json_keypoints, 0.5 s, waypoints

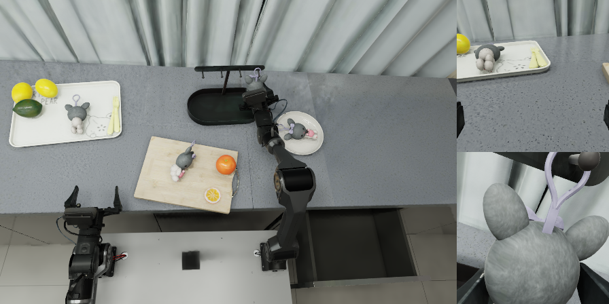R 567 -231 105, 98 8 -16, 13 -93 35, 58. L 182 289 71, 99 4 -11, 3 -100 -7, 106. Camera -122 -1 984, 43 -12 -89, -4 -99 12
{"right": {"points": [449.3, -240.2, 124.7, 562.3, -194.6, 91.8, 572.5, -267.4, 119.0]}, "left": {"points": [62.5, 284.1, 84.0, 183.8, 226.0, 66.6, 179.4, 352.1, 74.9]}}

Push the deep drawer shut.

{"right": {"points": [447.6, -241.7, 132.0, 561.2, -189.6, 100.9, 571.5, -276.7, 133.1]}}
